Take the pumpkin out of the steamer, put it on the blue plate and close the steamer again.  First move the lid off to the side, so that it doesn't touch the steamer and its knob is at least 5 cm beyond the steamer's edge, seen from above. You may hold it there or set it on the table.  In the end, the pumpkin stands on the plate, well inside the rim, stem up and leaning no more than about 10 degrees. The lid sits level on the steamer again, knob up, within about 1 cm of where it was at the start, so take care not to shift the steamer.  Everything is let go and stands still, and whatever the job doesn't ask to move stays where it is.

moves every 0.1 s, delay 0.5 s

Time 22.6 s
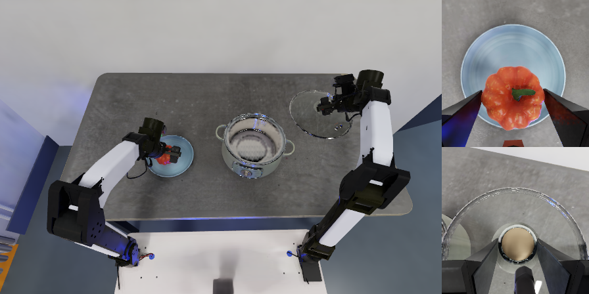C560 R595667389483578560596501527045 L447702355508592538598501478077

L501507505
L502515509
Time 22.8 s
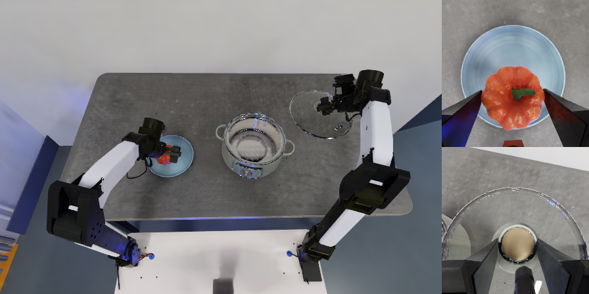C560 R595667389483578560596501527045 L447702355508592539598501478077

L502520510
L502518509
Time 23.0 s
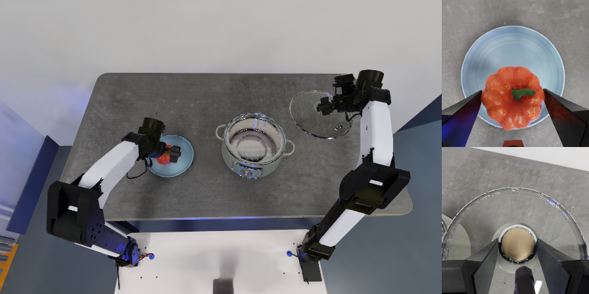C560 R595667389483578560596501527045 L447702355508592539598501478077

L501515508
L501509505
L500508504
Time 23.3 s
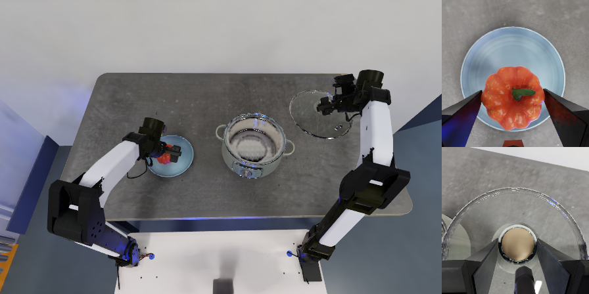C560 R595667389483578560596501527045 L447704357508592539598501478077

L500508503
L500509503
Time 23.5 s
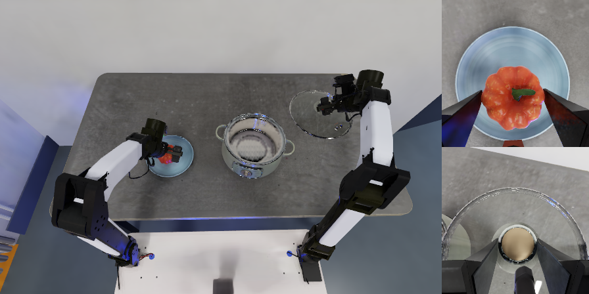C560 R595667389483578560596501527045 L448708359508592539597501478077

L500509503
L500509503
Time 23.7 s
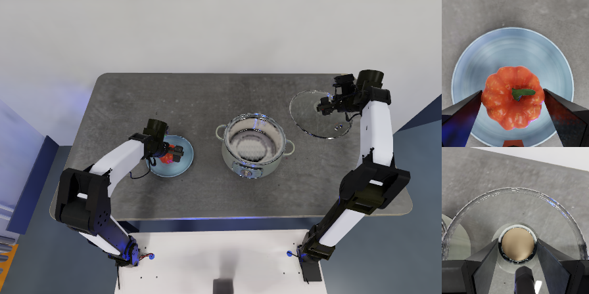C560 R595667389483578560596501527045 L448710360508592539597501478077

L500509503
L500507502
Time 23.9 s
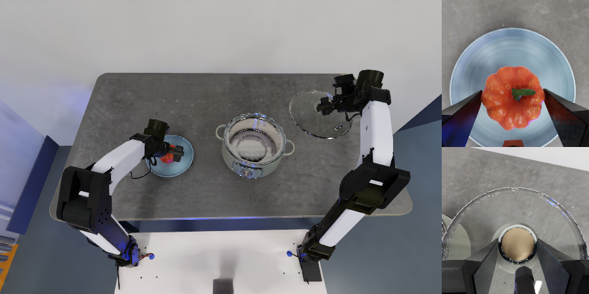C560 R595667389483578560596501527045 L448711361508592539597501478077

L499504501
L499502500
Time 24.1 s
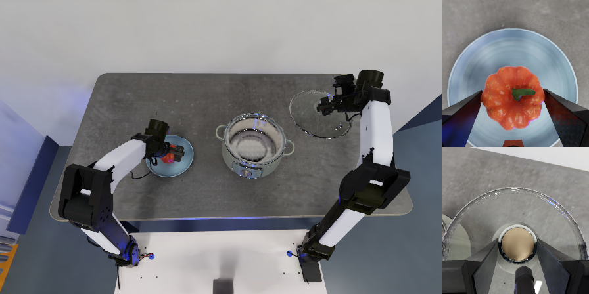C560 R595667389483578560596501527045 L448712362508592539597501478077

L499502500
L499502499
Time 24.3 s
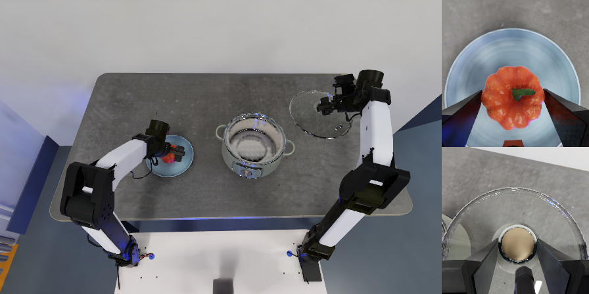C560 R595667389483578560596501527045 L449714362508592539597501478077

L499502499
hold
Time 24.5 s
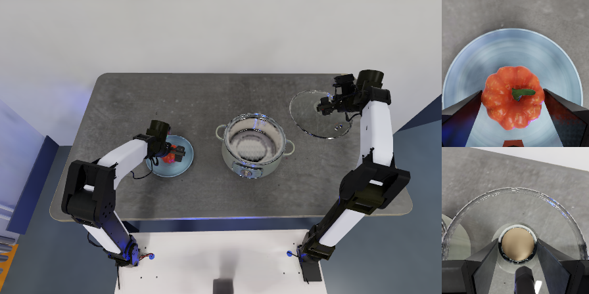C560 R595667389483578560596501527045 L449714363508592539597501478076

L499501500499500500514
L500501500499500500513
L500500499499500500510
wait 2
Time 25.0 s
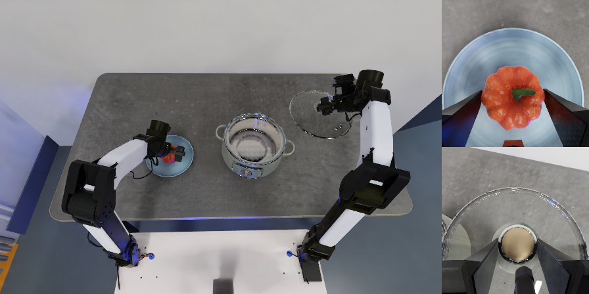C560 R595667389483578560596501527045 L448714363508592539597501478076

hold
hold
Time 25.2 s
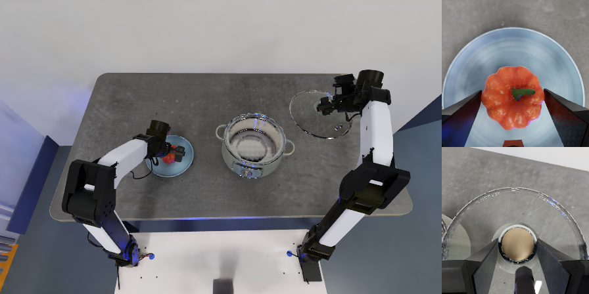C560 R595667389483578560596501527045 L448715363508592539598501478087

R487501496 L499487494
R474501493500499500490 L497473488
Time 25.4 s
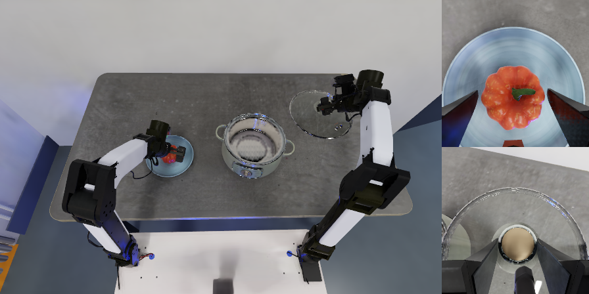C560 R595667389483578560596501527045 L448715362508592538598501478088

R468501492 L496465486
R471500494501498501490 L496465484
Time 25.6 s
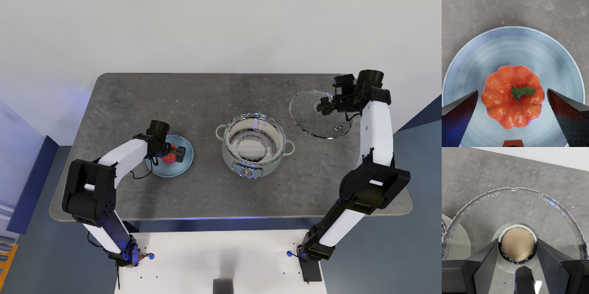C560 R595667389483578560596501527045 L448715362508592538597500478088

R477501495 L496467482
R489501498 L498481488
R481501496500500500490 L499494494
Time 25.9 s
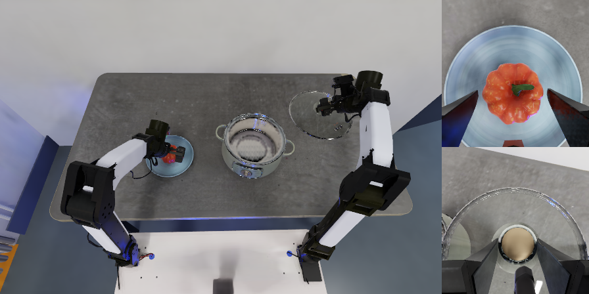C560 R592667387484579559596499527045 L448710360508592539597500478088

R472501493500499500490 L500502497
R463501490500497501490
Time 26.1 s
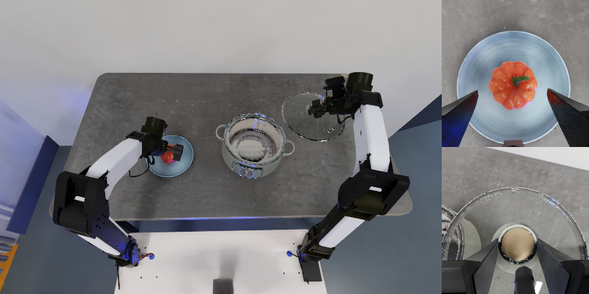C560 R585667385481578559595500530045 L447702358508592539597500478088

R462501491500497501490
R466501492500499500490
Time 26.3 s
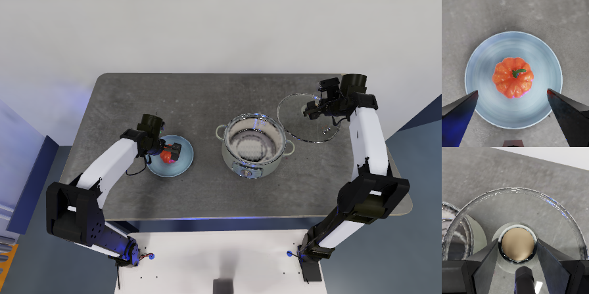C560 R581667384481578559595500530045 L447697356509592539597501478088

R467502492501499500490
R466502491
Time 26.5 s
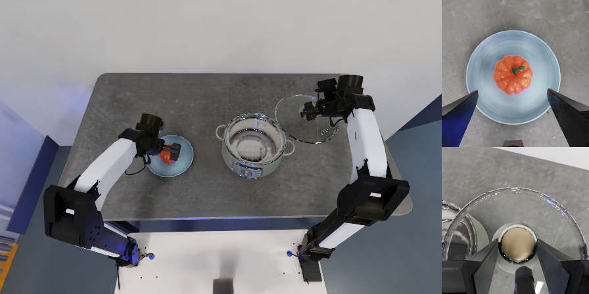C560 R577667382482579559595499531045 L447697355508592538597501478088

R466501492501499500490
R466500493
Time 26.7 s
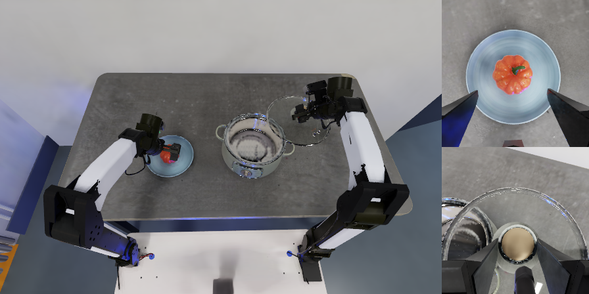C560 R569667380478578558594500535045 L447697355508592538597501478088

R466501493501500499490
R467501492
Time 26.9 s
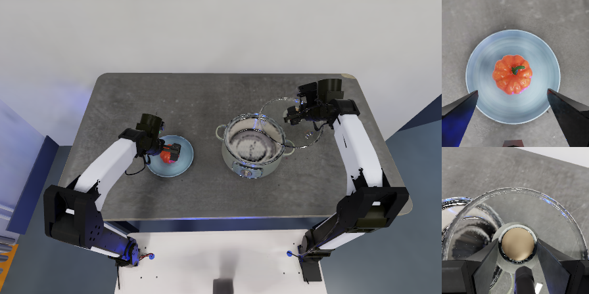C560 R562668378477579558593500536045 L447697355508592538597501477088

R467501492501500500490
R482501497
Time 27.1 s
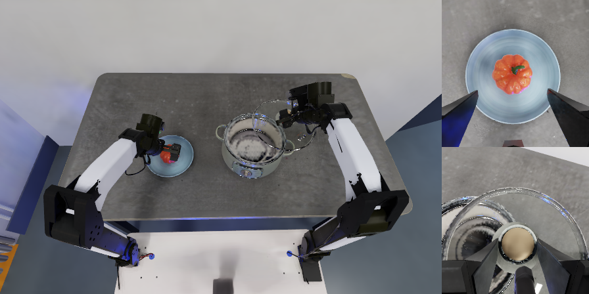C560 R555668375476578557592500538045 L447697355508592538597501477088

R487506499
R488511499501503498490
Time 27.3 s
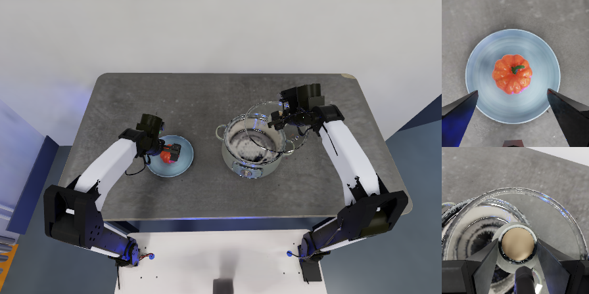C560 R548668373475578557592500540045 L447698355508592538597501477088

R485512498501503499490
R490513500
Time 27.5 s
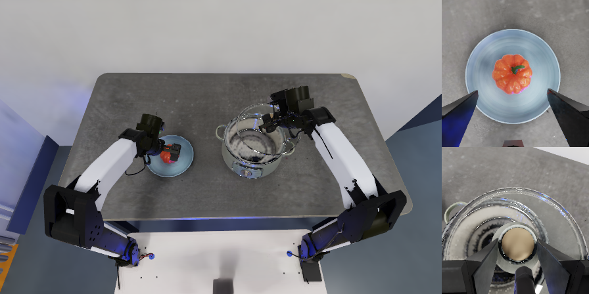C560 R540668370474579556591500542045 L447698355508592538597501477088

R498513503
R503511504502503499490
